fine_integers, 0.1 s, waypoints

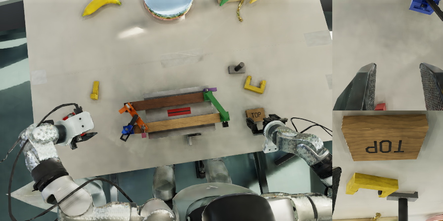R 242 -235 51, 50 5 -87, -5 100 2, 78. L 250 314 163, 15 -48 -87, -96 -29 0, 31. Camera 176 101 833, 16 -2 -99, -10 -99 0
24173,-23464,5142,-578,26208,496,7828,24973,31394,16298,22252,-16437,5967,3065

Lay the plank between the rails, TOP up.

24385,-24075,5335,-699,26152,112,7962,24946,31384,16283,22248,-16433,5987,3172
